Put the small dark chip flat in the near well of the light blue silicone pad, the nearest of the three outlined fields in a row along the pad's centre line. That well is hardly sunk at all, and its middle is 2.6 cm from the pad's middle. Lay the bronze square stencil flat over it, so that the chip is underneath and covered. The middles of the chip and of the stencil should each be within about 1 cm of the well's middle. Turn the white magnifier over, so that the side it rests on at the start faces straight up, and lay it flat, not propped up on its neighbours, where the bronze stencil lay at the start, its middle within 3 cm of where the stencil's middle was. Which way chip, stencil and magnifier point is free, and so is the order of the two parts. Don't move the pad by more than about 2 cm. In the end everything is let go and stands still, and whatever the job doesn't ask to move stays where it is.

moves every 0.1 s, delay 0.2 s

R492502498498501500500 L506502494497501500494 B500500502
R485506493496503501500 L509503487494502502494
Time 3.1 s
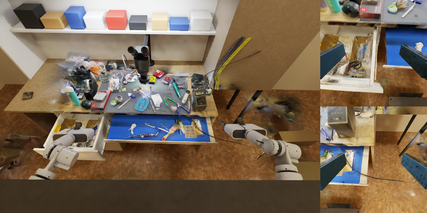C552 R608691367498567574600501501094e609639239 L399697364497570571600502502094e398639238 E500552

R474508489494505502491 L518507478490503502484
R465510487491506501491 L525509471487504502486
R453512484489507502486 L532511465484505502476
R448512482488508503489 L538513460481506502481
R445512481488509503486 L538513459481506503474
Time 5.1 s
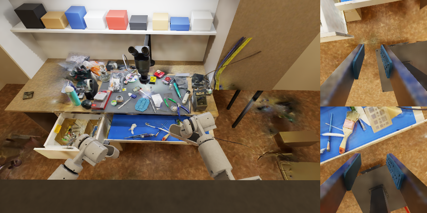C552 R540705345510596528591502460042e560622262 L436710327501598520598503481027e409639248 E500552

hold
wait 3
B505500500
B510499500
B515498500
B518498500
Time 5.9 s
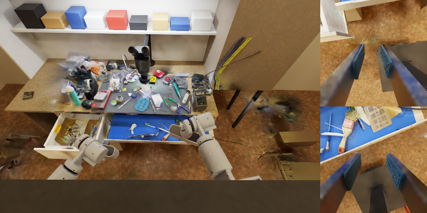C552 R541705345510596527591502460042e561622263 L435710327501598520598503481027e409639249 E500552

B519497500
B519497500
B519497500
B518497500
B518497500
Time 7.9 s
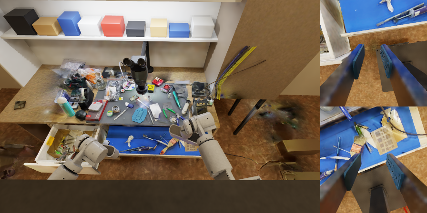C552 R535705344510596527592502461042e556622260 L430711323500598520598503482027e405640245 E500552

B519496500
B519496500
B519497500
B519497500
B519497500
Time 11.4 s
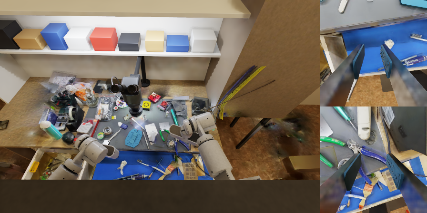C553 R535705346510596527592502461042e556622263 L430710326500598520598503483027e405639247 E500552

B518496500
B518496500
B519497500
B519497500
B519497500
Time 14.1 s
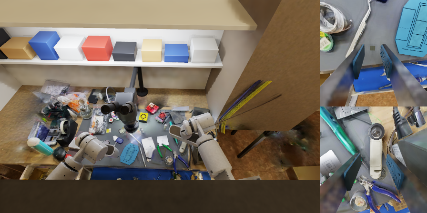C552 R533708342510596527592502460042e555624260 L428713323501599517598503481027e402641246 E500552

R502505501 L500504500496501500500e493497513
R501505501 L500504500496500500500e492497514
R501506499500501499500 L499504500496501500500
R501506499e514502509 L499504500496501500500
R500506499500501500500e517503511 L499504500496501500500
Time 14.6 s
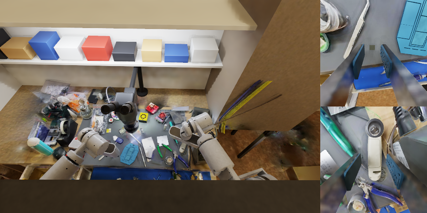C552 R534712341512596526591500458042e560626263 L428716322501600509598501479027e401640253 E500552

R501505500 L500505500496501500500
R501505500 L500504500497501500500
R500506500 L500504500497501500500
R500506500e508500507 L500504500496501500500
R500506500e510500509 L500506500e495497510
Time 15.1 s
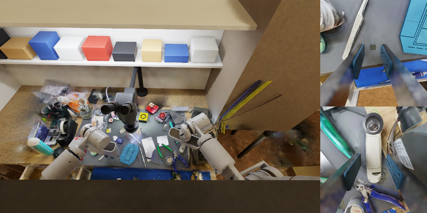C552 R534715341512596526590501457042e564626266 L428719322501600502597500477027e401639257 E500552

R501506501 L500508501e494498506
R500505501 L499506501
R500506500 L500504500
R500505500 L500503500
R500505501e507499507 L500502500
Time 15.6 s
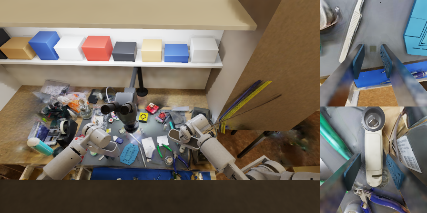C552 R534719341512596526590501457042e566626269 L428722322501600500597499477027e400638260 E500552

R500503500e508499508 L500502500
L500502500
hold
hold
hold
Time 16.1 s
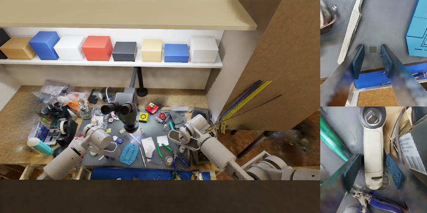C552 R534720341512596526590500457042e568625271 L428722322501600500597499477027e400638260 E500552

hold
R500500500500501500460 L500500500500500500473
R500500500500501500460 L500500500500500500473
R500500500500500500470 L501500500500500500484
R500500500500500500470 L501500500500500500490
R500500500500500500470 L500500500500500500490
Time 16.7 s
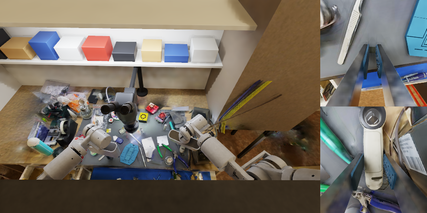C552 R534720341512596526590501456031e568625270 L428722322501600500597499477010e400638260 E500552

L499500500500500500490
R500492499 L500492502
R499483498 L502483504
R498474493 L513482504500494500490
R497466490 L524485503500488500490
R496467480e511508492 L532491502500486500490
R495469474e511508491 L536495501500484500490e523495508
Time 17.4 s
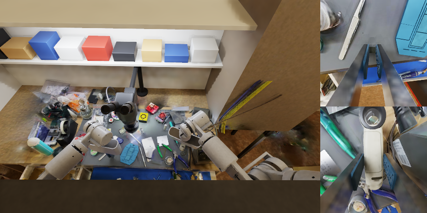C552 R533708340512596527590501456031e569627268 L433716323501600499599499486010e405637262 E500552

R496472473 L537496501500484499490e519494509
R496476473 L534498501500486500490
R497484480 L523502499500490500490
R498490487 L513505497500494500490
R499495494e506500504 L507508496e490500506
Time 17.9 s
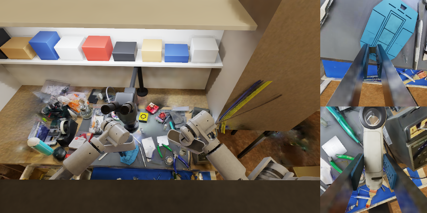C552 R531695326512596526590501456031e572630263 L450714324501600499599499513010e415635265 E500552

Re508499508 L503509495e484501507
L499505498
hold
hold
hold
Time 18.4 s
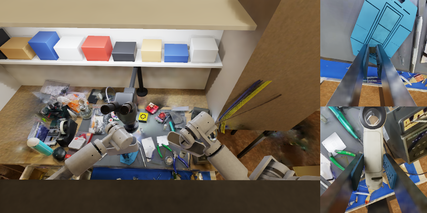C552 R531694324512596526590501457031e574631264 L451718322500600499599500516010e414635266 E500552

L501503500
L501506501
L500507501
L501506501e490498509
L501503501500500500518e490498509
L499501501500501500518
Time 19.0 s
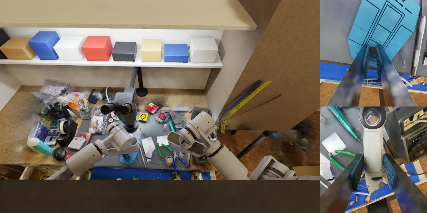C552 R531694324512596526590501457031e574631264 L452720322500600499599500516010e414635266 E500552

L499500501500501500512
hold
hold
hold
hold
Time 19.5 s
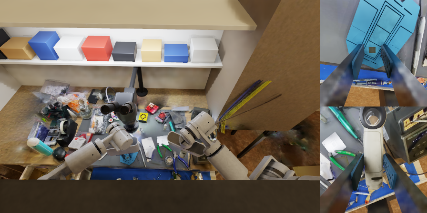C552 R531694324512596526590501456031e575631263 L452720323501600499599500515028e411634268 E500552

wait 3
R498499498500498504490 L500493499
R496498496501496508490 L500485499
R493497494501494513490 L494482500505500501510
R491497489500492517490 L488481499509499501510e478509485
R490496487500490520490 L480482498514499502525e469513474
R489495486501489523490 L473483497519501504521
R488494486501489524490 L475487495517500503525
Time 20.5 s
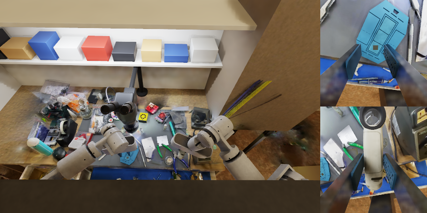C552 R526691321486595527592523467031e587635258 L449711323500600510599499516043e405636264 E500552

R490495486500488524490e554502484 L479488497514500502514
R489494484500488524490e552498486 L487492497509500502511
R488492485501489524490 L491495498506500501505e500504478
R490494486500489524490 L496498499503500500500e506504482
R488492485499489525490
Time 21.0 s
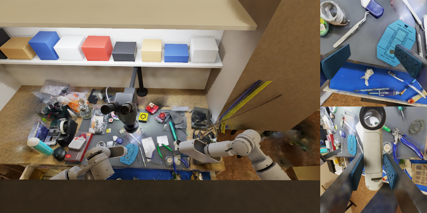C552 R518686313436574519574566491031e612638247 L437704323495593536599500515077e394641248 E500552

R488492486501495524490
R487491486501500524490
R487492486503508522490
R485490485503516521490 Le507501494
R486491484503518520490 Le508502493
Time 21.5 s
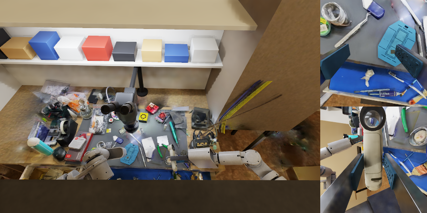C552 R513683306411542515543590501031e617638236 L437705321495593536599499516077e395642245 E500552

R486491485503518521490
R488493487502515518490
R489492490502513515490
R493495492501509510490
R495497495500506507490
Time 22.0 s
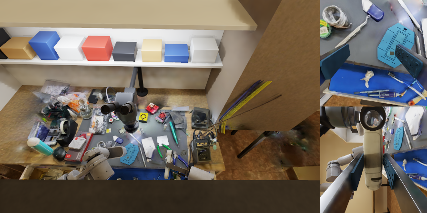C552 R506678298411505546506600501031e597638208 L438704322495593537599499516077e396642244 E500552

R498499498501503503490
Le504501496
Le504501496
hold
hold
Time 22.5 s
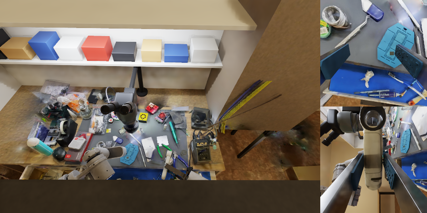C552 R505678297414500550500600501031e589636205 L438704322495593537599499515077e398642243 E500552

hold
B500495500
B500490500
B500485500
B500482500
B500481500
B500481500
B500481500
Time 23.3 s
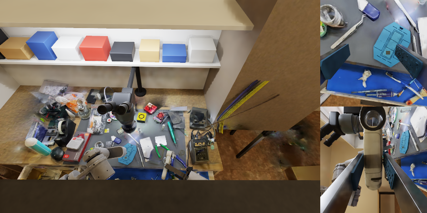C553 R505674299414500550500600501031e589633207 L437701324495593537599499516077e397639245 E500552

B499481500
B499481500
B499481500
B499481500
B499481500
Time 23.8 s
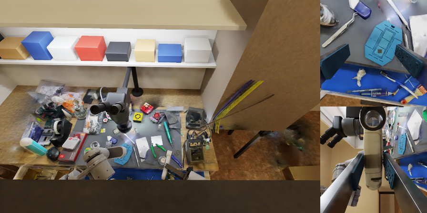C552 R507679296413500550500600501031e592637204 L440705320495593536599499516077e400643241 E500552

B499481500
B499481500
B498481500
B498481500
B498481500
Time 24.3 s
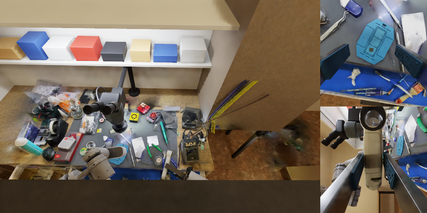C552 R505672300414500550500600501031e589631208 L437699325495593536599499516077e397636245 E500552

B498481500
B499481500
B499481500
B499481500
B498481500
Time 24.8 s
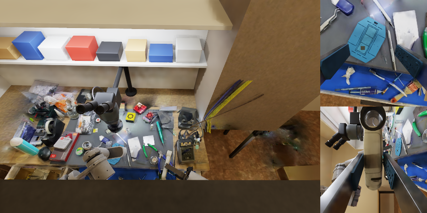C553 R507678297414500550500600501031e591637204 L439705321495593536599499516077e399643242 E500552

B498481500
B498481500
B498481500
B499481500
B499481500
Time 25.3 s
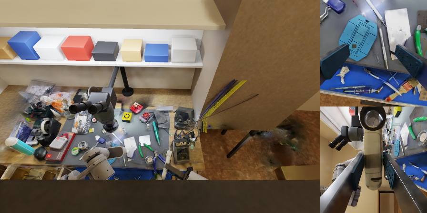C553 R510676301413500550500600501031e595635209 L442703325495593536599499516077e403641245 E500552

B499481500
B499481500
B498481500
B498481500
B498481500
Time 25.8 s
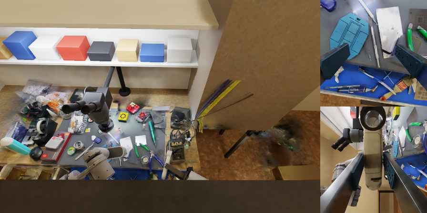C552 R507676301414500550500600501031e591635209 L439703326495593536599499516077e400641247 E500552

B498481500
B499481500
B499481500
B499481500
B498481500
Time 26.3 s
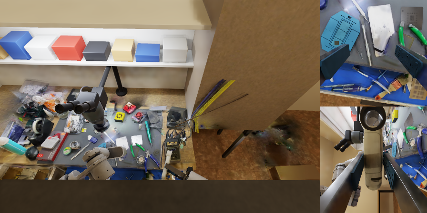C552 R506677300414500552500600501031e589635207 L439703326495593537599499514077e398641247 E500552

B498481500
B498481500
B499481500
B499481500
B499481500
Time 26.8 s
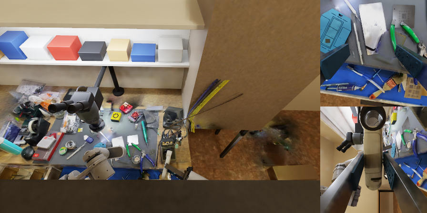C552 R506673305415500552500600501031e588631212 L439699331496593537599499514077e397637253 E500552

B498481500
B498481500
B498482500
B499482500
B499481500
